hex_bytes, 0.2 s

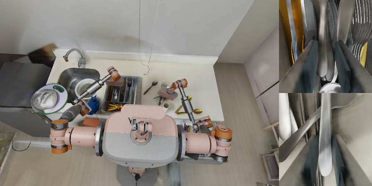R 235 1275 664, -13 98 16, 91 18 -37, 14. L -178 1223 734, 1 100 9, 100 -1 -9, 18. Camera 1293, 2 87 49, 100 -2 0

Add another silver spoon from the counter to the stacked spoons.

7D77C56E37E97EE7ECFFF7DA80A6FD7FF7F480CC4E
